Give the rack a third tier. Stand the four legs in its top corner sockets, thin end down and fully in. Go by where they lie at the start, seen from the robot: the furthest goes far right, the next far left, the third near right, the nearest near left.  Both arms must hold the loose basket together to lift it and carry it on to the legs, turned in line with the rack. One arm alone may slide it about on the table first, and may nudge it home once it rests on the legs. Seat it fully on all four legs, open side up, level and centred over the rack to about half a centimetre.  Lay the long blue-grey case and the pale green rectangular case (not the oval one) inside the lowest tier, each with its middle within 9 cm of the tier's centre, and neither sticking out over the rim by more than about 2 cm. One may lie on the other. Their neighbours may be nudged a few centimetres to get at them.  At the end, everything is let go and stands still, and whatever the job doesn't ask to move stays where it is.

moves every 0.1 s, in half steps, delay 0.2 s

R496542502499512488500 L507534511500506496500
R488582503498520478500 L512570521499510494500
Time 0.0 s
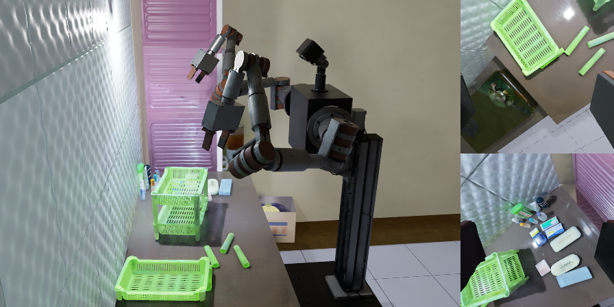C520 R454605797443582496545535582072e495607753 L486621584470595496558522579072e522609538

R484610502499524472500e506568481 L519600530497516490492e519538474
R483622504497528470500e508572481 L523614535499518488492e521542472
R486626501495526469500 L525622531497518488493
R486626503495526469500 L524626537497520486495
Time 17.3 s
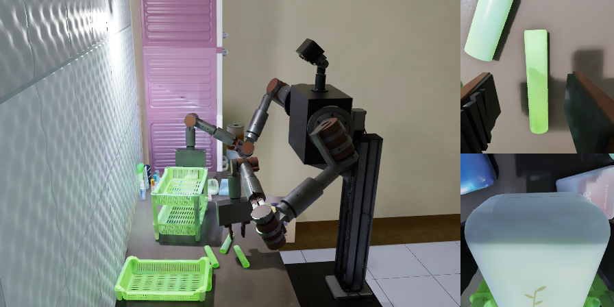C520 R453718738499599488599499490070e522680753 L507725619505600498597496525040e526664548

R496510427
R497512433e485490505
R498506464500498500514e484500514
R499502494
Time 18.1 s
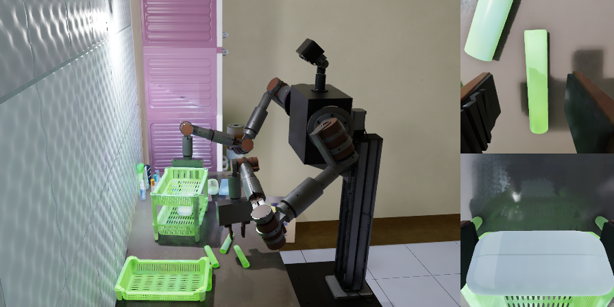C520 R452721718500599488600499492073e520676751 L507725619505600498597496525040e526664548

hold
R502496520480500502500
R502492538461500504500
R504498555456502501500
R506496555453502503500e509566571
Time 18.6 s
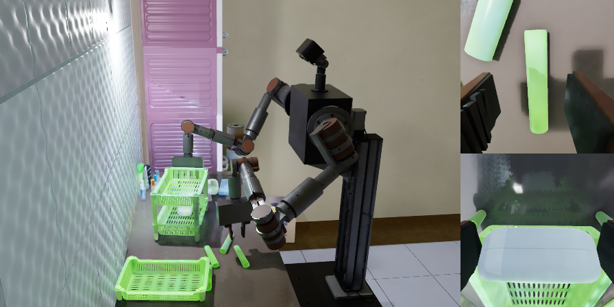C520 R451720720498597477600500493073e521679753 L507725619505600498597496525040e526664548

R505498551457502504500e506562575
R503500547466500502500
R501500526482502500460
R501502508496502500460
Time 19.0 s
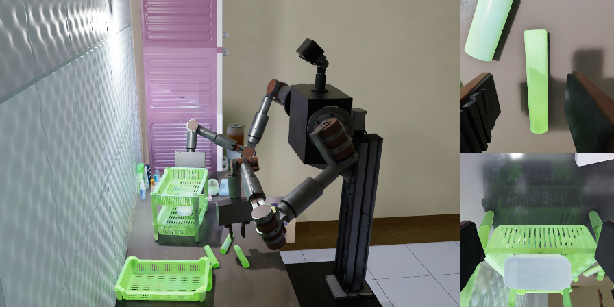C520 R452719730496585447600500492073e523691764 L507725619505600498597496525040e526664548

R502502500500500500478
R500500500500500500493
hold
hold
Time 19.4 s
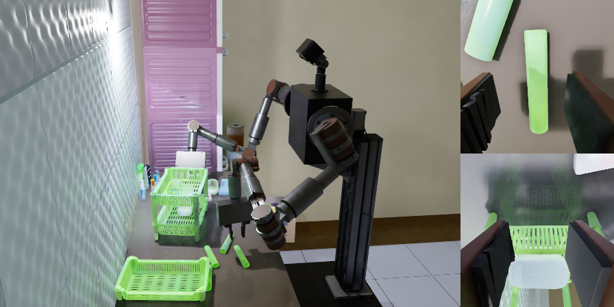C520 R452719733495582443600500491032e524693766 L507725619505600498597496525040e526664548

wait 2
R498502478
R497504455
R498502445e500500504
R498502445e497504512
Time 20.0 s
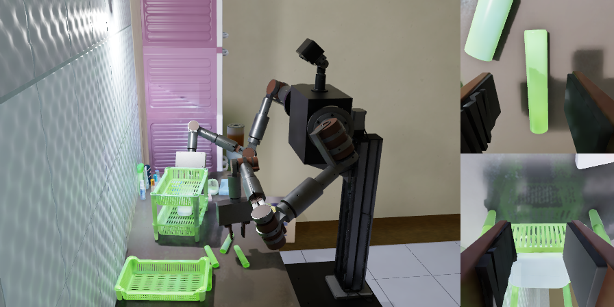C520 R451719728495582443600500491031e524692765 L507725619505600498597496525040e526664548

R495506451
R495506447
R495504447
R497502447e491498507
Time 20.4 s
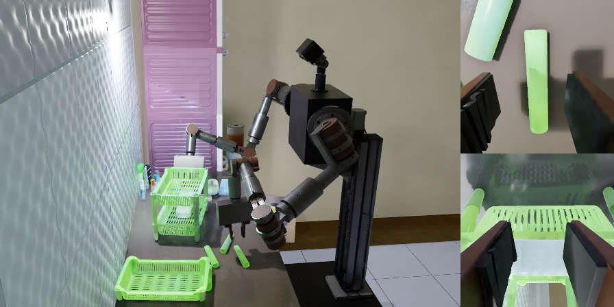C520 R450720719495582443600500491031e524692765 L507725619505600498597496525040e526664548

R503486508504498500500e480510536
R506474573512498499500
R513478602523490512508
R523486611531478527508
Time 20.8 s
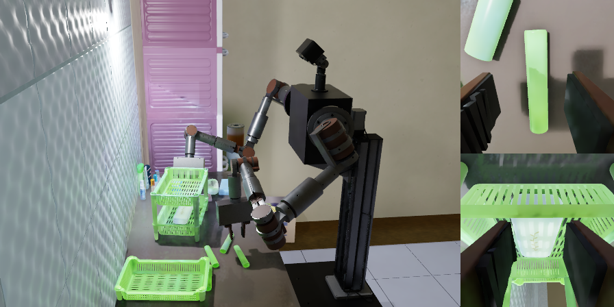C520 R452718715497583445600499492031e523692767 L507725619505600498597496525040e526664548

R534508596538466538517
R540522579541458547515
R558530584533468534515
R570532596524478521511
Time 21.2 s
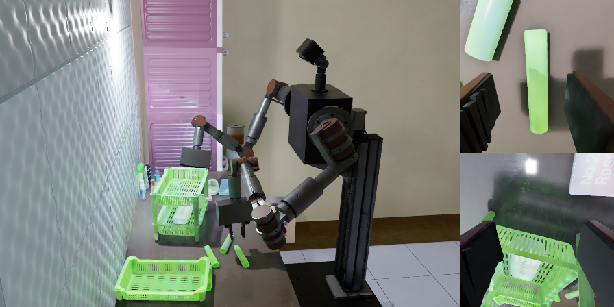C520 R457716735485592464597522514051e524698780 L507725619505600498597496525040e526664548

R574528600510496503508
R576526600499510488505
R576522598492520479500
R578520599487526472500
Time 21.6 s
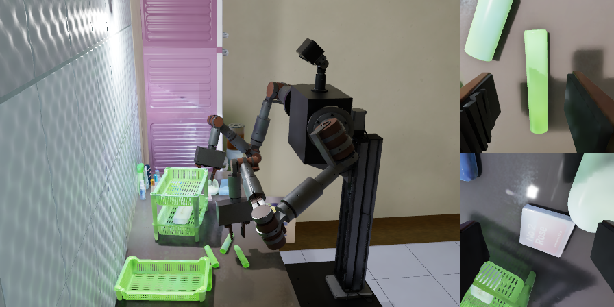C520 R471722755478594474592529528068e534708800 L507725619505600498597496525040e526664548

R574518598483530468500
R571518606485528466500
R561514587487526470500
R553512570487524472500
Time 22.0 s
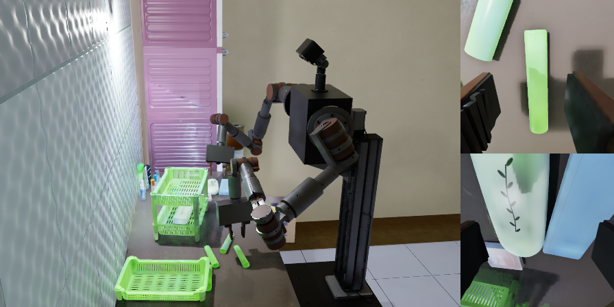C520 R487725775493594466599510506068e539707832 L507725619505600498597496525040e526664548

R530508537492514485500
R509506511498504496500
hold
hold
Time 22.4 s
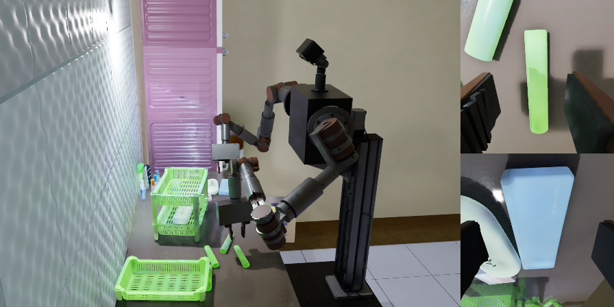C520 R496727786502591459600495492068e550707843 L507725619505600498597496525040e526664548

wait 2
R504518500504502502500
R506536499507502507500
R508536499506500505500
R506530503
R502526500
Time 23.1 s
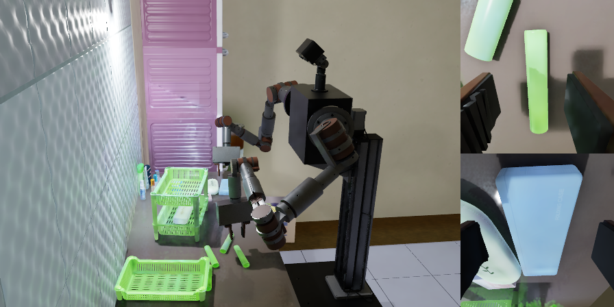C520 R496732785499592461600498491068e552707844 L507725619505600498597496525040e526664548

R502524500502500502500
R502524500
R502526500
R502516500500502500460
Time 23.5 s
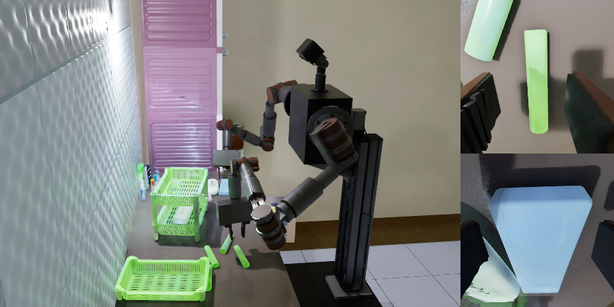C520 R496737786497593463600500492068e556707846 L507725619505600498597496525040e526664548

R502504500500500500460
R500500500500500500460
R500500500500500500460
R500500500500500500460
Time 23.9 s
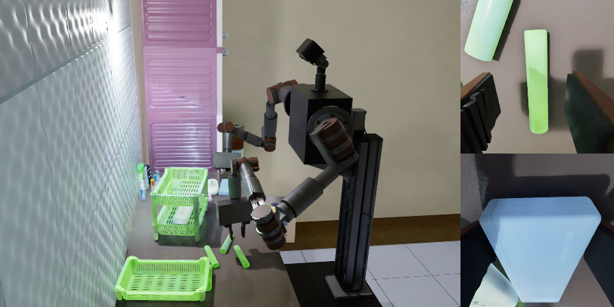C520 R496739786497593463600500491058e558708845 L507725619505600498597496525040e526664548

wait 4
R500466502499500492490
R500432504500500484490
R477414490499500488490
R462412476501500490490
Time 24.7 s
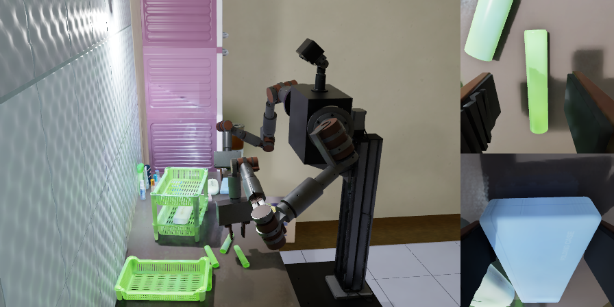C520 R498735786502593463599494491058e553707844 L507725619505600498597496525040e526664548

R431432449504500498490
R407454424509500507490e379462445
R400462415509498509490e386454440
R398466417511498509490
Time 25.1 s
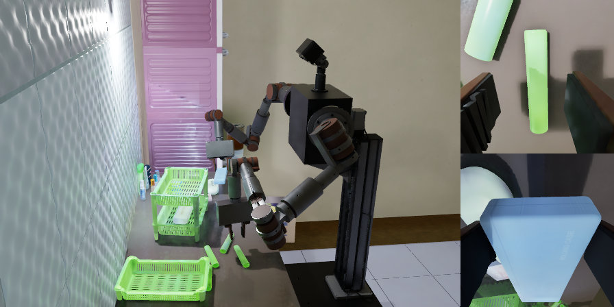C520 R485720777506594467599490490058e528702834 L507725619505600498597496525040e526664548

R398468417511500509490
R400466419509498509490
R415470431507498507490
R430474442508500505490
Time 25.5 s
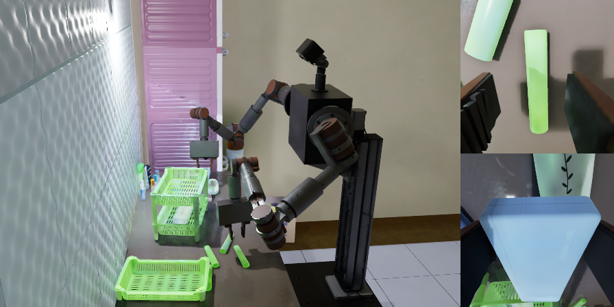C520 R466715763501597474599496489058e510693821 L507725619505600498597496525040e526664548

R461486468
R489492489
hold
hold
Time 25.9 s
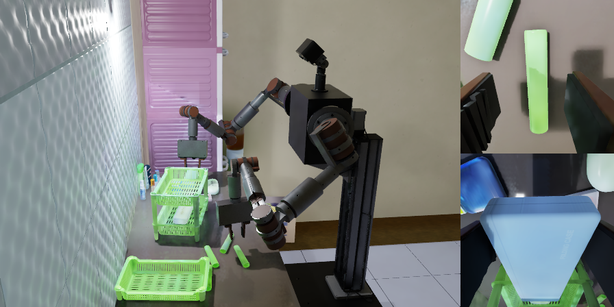C520 R454710752498597477599499490058e501685809 L507725619505600498597496525040e527665547

hold
R498508460 L506528499502498504500
R494516419 L508556497503498508500
R495518395 L513556495
R493520391498498500490 L511546495500500504500
R496520401e513494413 L504534498
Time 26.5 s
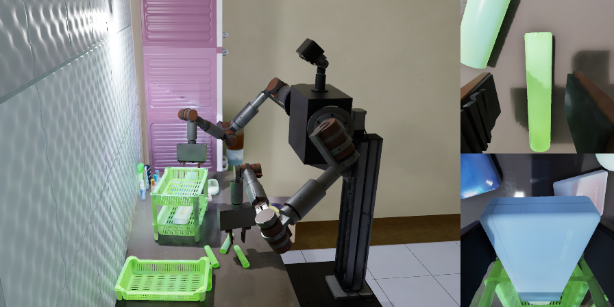C520 R453713742498598478599499489058e501685803 L508731619501600500596499527040e530667546

R497520413e516494419 L504526498e518524502
R498520421 L502522500e516522504
R497518431 L502522502
R498510462500500500514 L500512500500500500479
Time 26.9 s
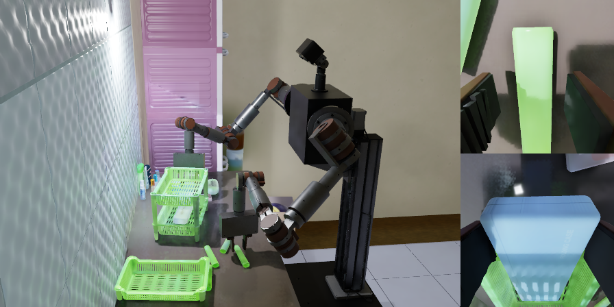C520 R452718723499597477599499490058e502683787 L508738619499600500596501527040e533671546

R501500490500500500517 L502504500500500500479
R500498500500500502510 L500500500500500500493
L500500500500500500495
L500500500500500500495
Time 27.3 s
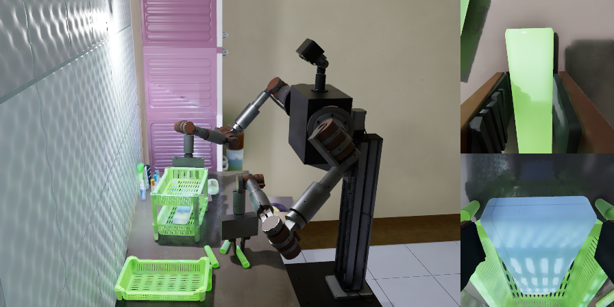C520 R452719715498597477600499491072e503682782 L508740619499600500596501527024e534673546

L500500500500500500495
R501498524476500501500 L500500500500500500506
R505494549451500503500
R507504563451500503500
R506504559455500503500e570572564
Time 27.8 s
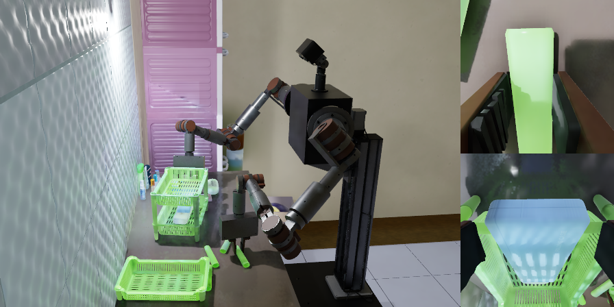C520 R452718718498593464600499491072e506686787 L508740619499600500596501527023e534673546

R504504535476502501460e545540527 Le508512503
R505506513494504499460 Le508510503
R500500500500500502478
R500500500500500500493
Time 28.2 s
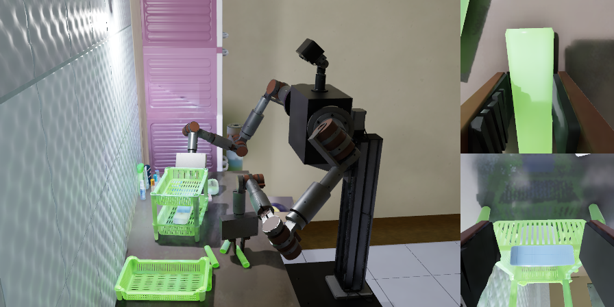C520 R452719728495582443600499490045e515698799 L508740619499600500596501527023e535674546

hold
hold
hold
hold
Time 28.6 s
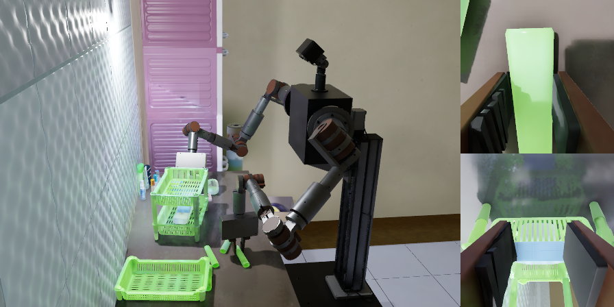C520 R452719728495582443600500490031e515698799 L508740619499600500596501527023e535674546

R497502476
R495504451
R496504441
R496504441
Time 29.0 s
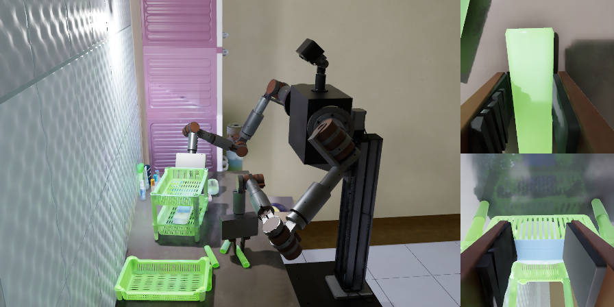C520 R452719724495582443600499490031e515697797 L508740619499600500596501527023e535674546

R496502443
R496502443e504488446 Le508512503
R504488502504498500500e501494476 Le510514505
R509472563510500499500
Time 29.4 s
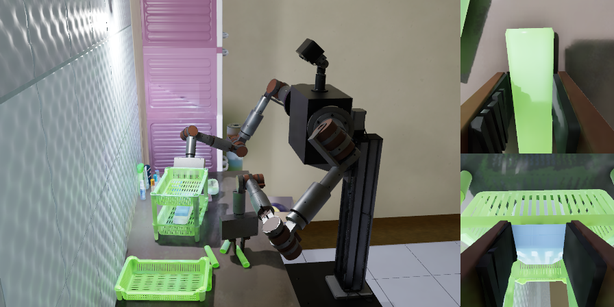C520 R451720713495582443600499490031e514695790 L508740619499600500596501527023e535674546

R508446581519488512500
R508422575524472525500
R504406537524458537505
R504402502523448545505e449448491
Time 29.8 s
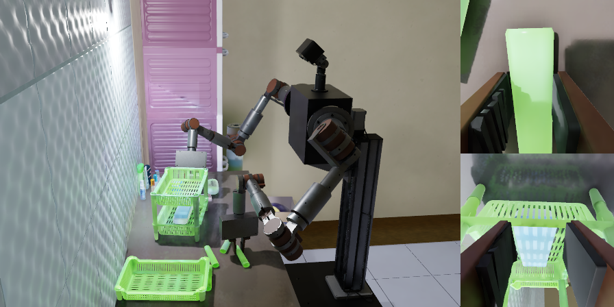C520 R454710725494588453600508501031e510691791 L508740619499600500596501527023e536675547

R506400485525444547506e452444477
R506402481523444547500 Le510514505
R511414471523444547500 Le510514505
R516426463525444547500
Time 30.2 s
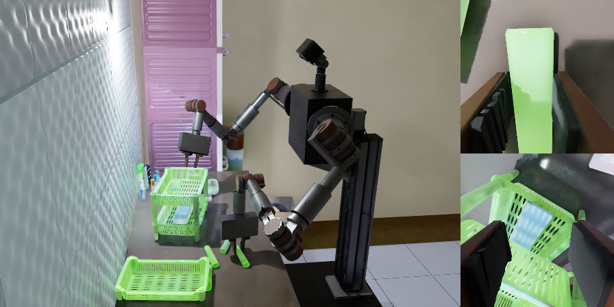C520 R455689724480591464583535544039e499681791 L508740619499600500596501527023e536676547

R523440454525444547500
R528450447523444547500
R533462439523444545505e489468471
R537468434525446545505e494470465
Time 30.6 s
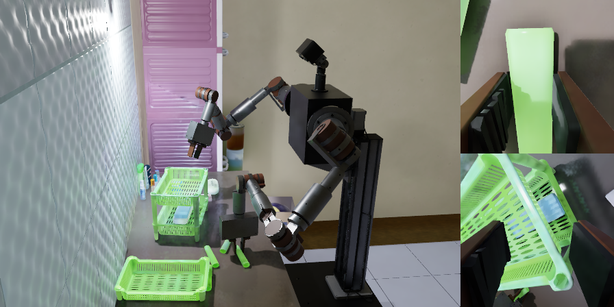C520 R459677715463588469541545579039e493670788 L508740619499600500596501527023e537677548

R542476426523444545500 Le512516505
R542480422523444547500 Le511516507
R544490422523446545500
R547494420524448543500
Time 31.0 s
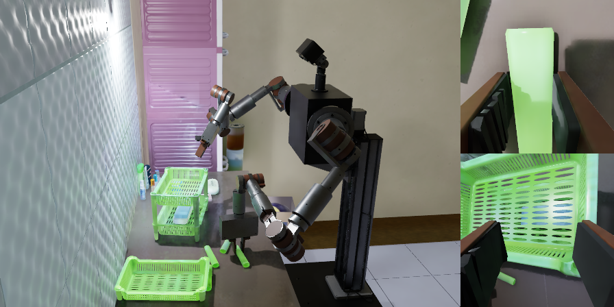C520 R466672702450580466496537593043e491665783 L508740619499600500596501527023e538678548

R541496432520456536500e507486469
R534498441517462530500e509492473
R519500468508480515500
R507500493
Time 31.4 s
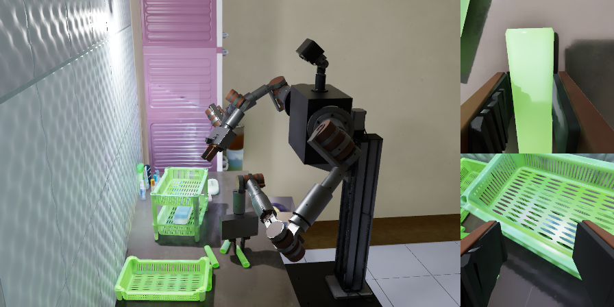C520 R476670685441568457451512586043e491660778 L508740619499600500596501527023e538679548

hold
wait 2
R517504490511484511500 L500460502499498492500
R534508481524466523500 L499418506498496484500
R549510473533452530500 L484404541505472474500
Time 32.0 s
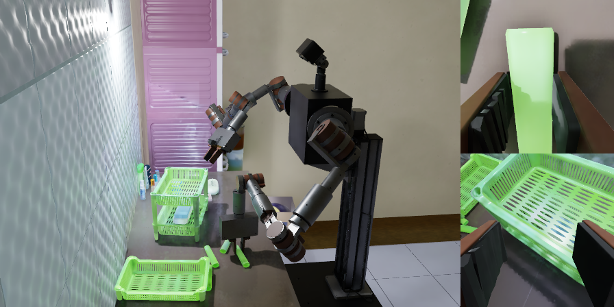C520 R477671683440567456445506583043e491658776 L510738618503600499596497527023e535678551

R558512468537444534500 L474408572510452465500
R560512468538442536500 L469412589512444461500
R560512468540442536500 L468420595514438461500
R560510466540442536500e506464466 L468422597514438459500
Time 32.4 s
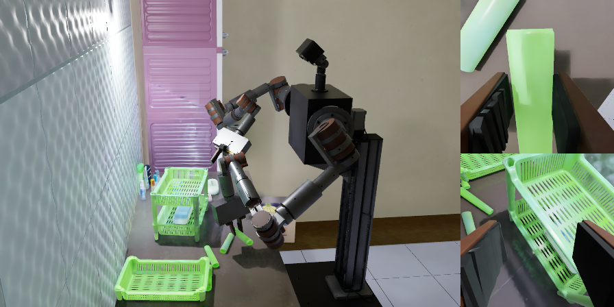C520 R487673678442566451422475558043e490653773 L507721628523597506584477550023e525674559

R562510466540442536500e508466463 L468422595513438457500
R564512466538442536500 L471426589512442461500
R562512466538442536500 L473432584512446465500
R555512470537448534500 L477444570509454471500
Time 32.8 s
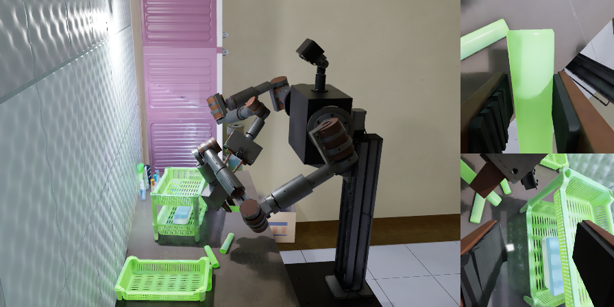C520 R500675670447566447419442508043e491644767 L500705648544585530541452577023e517670572

R551510471533452532500 L480452558509462475500
R543508476528458525500 L489474531505480486500
R536506480524466521500e517484474 L497494508
R519502490513482511500e512498483
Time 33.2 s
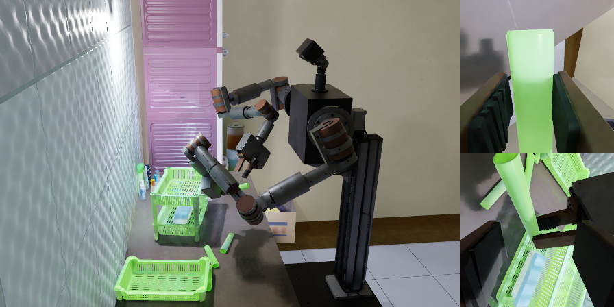C520 R512678664452568445441428462043e493635759 L496694661547573550505442581023e514669577

R506500497
hold
hold
hold
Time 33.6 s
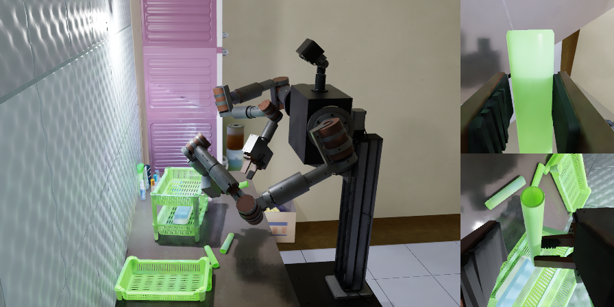C520 R516678661454569444452428450043e495634756 L496694662547573550503441581023e514669577

R489524487
R477546473498502498500
R475550473
R477544473
R486524484500500500460
R496506498500500500460e504516500
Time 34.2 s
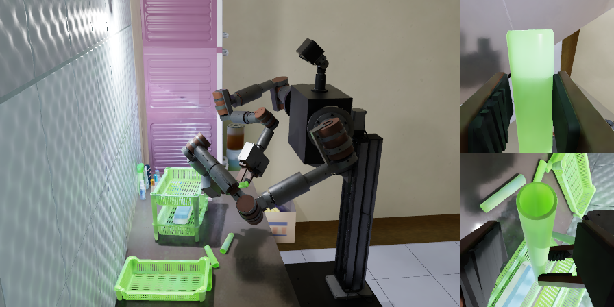C520 R511686657454569445450428451043e495638757 L496694662547573550504441581023e514669577

R500500500500500500476e502512500
R502502500500500498482
R500500500500500500482
R500500500500500500482
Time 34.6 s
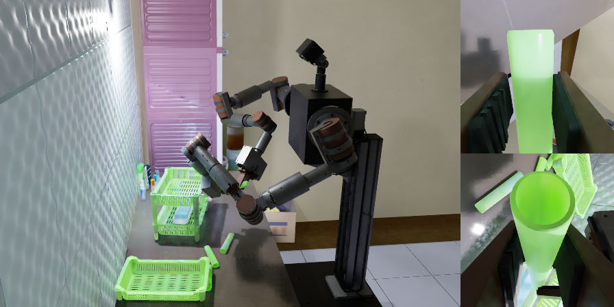C520 R510688655453569445451428451018e496640757 L496694662547572550503441581023e514669577

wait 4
L500500498500500500519
L500500498500500500519
L500500500500500500506
hold
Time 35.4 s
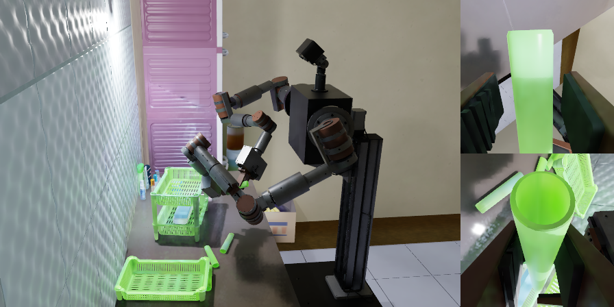C520 R510688655453569445451428451018e496640757 L496694662547572550504441581039e514669577

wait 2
L483476472500508504500
L466452442499516508500
R492462495479514490490 L481484432499540524500
R483424492458528480490 L505530430500564536500
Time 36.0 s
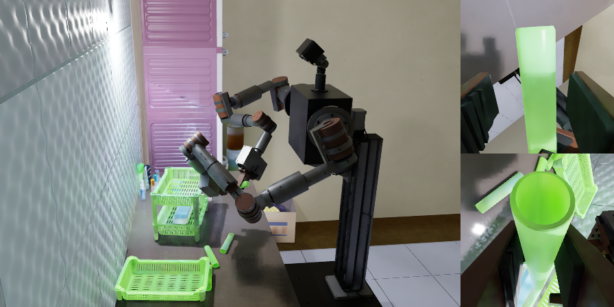C520 R510688655453569445451428451018e496641758 L493689656548574547511442581042e513666576

R471410491448536474490 L517550429498570538500
R467408489445538472490e500546520 L519552432498572538500
R457414485443538472490e508556515 L519554432500572538500
R451424485443538472490 L519556432500570538500
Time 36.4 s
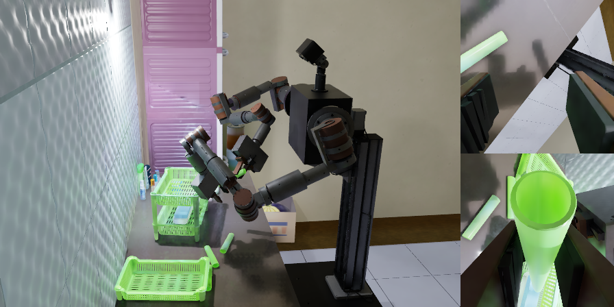C520 R506673653451558435432428487018e495644760 L494695643544586527558450564042e512663573

R438438479443540472490 L519556432498570540500
R426450474443540470490 L521554432498570540500
R409472470445538472490 L519550436498566536495
R393490467445538472490 L519548438499562532495
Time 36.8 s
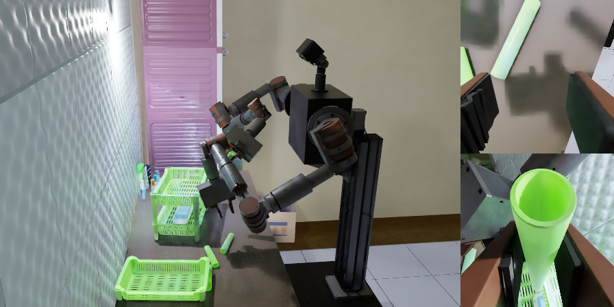C520 R491655649439537430423454543018e498656762 L498708627521598505597478515042e519667563

R397502469450534475490 L515540449499550528500
R405506470456530477490 L515534457498542522500
R443528486470522483490 L509520475499522512500
R481550504483514490490 L505506490
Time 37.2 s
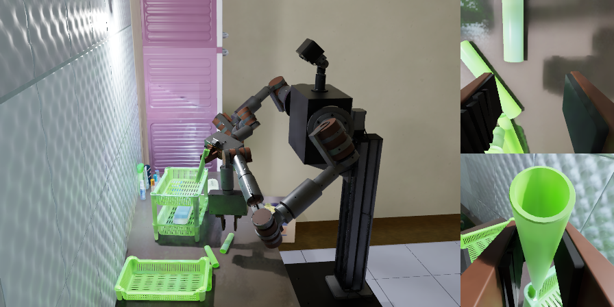C520 R469653642427522436433491573018e505666760 L501717616500600500597500475038e527670552

R498534504492506495490
R500510500
hold
hold
